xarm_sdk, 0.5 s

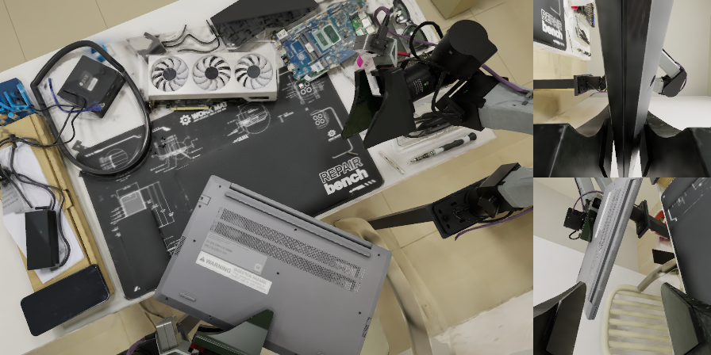R 213 -152 222, -5 100 -1, 49 1 -87, 77. L 15 116 209, 68 -73 -2, -3 -6 100, 21. Camera 106 67 812, 17 -8 -98, -42 -91 0
right.set_servo_cartesian([213.1, -151.7, 221.7, -90.6, -29.6, 3.0])
right.set_gripper_position(754)
left.set_servo_cartesian([15.1, 116.1, 209.0, 91.4, -3.4, 42.7])
left.set_gripper_position(207)

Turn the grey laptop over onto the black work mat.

right.set_servo_cartesian([185.3, -93.3, 213.6, -88.4, -14.9, 18.7])
right.set_gripper_position(765)
left.set_servo_cartesian([16.4, 116.4, 213.0, 90.7, -2.0, 43.3])
left.set_gripper_position(0)
